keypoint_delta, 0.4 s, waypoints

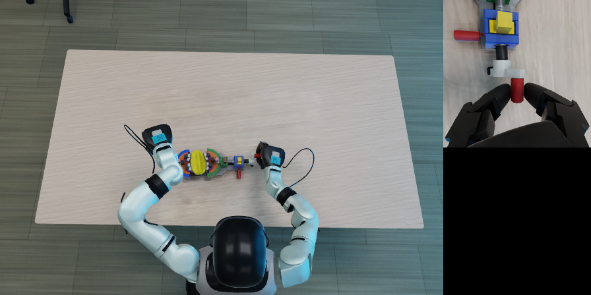R 159 1138 320, -34 91 24, -2 -26 96, 15, tips -10 72 124, -9 94 123, -47 42 56. L -170 943 300, -1 100 1, -16 -1 99, 21, tips 10 66 126, 11 95 129, 46 40 54. Camera 1200, 1 95 30, 100 -1 0

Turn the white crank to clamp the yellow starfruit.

R500505503497495515497503487i500500500m500500500 L500500500501500496499500504t500499500i500501500
